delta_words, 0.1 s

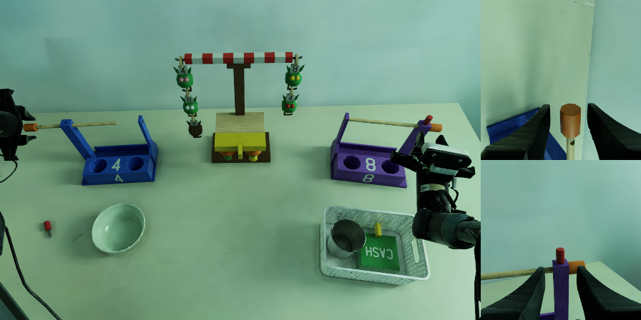R 422 575 442, 28 0 96, 96 0 -28, 35. L -545 604 514, -4 82 57, -4 -57 82, 42. Camera 766, -1 83 56, 100 2 0

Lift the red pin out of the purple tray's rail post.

R right 3 away 11 tipaway 0 close 1 L right 4 up 10 near 7 tipaway 0 open 1
